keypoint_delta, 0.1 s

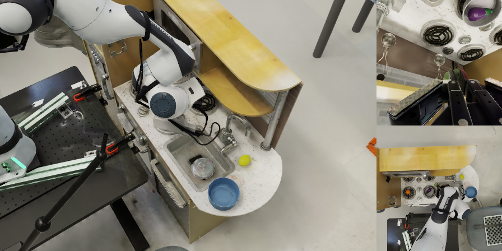R -3 1055 792, 18 75 63, -96 -1 28, 11. Camera 1363, 0 84 54, 100 0 0

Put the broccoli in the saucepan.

R479520510448515495467513482
